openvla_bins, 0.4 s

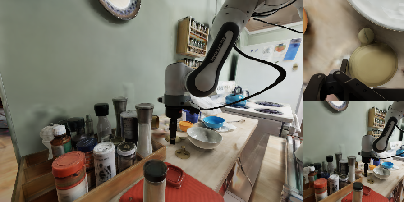R 103 182 558, 1 98 18, -21 18 -96, 87. Camera 293, 1 -98 -20

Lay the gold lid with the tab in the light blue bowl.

128 128 128 129 128 128 254
